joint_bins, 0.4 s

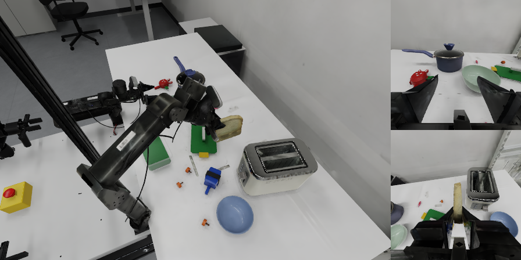R joints 26 84 102 -60 21 23, 371 -202 298, 77 -2 -64, -9 -99 -8, 15. L joints -2 0 0 -6 -2 -3, 242 296 96, 99 0 -13, 1 -100 4, 88. Camera 123 -568 798, 24 58 -78, 92 -39 0

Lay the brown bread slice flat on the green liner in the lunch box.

156 109 104 127 136 155 36 128 128 128 128 128 128 255
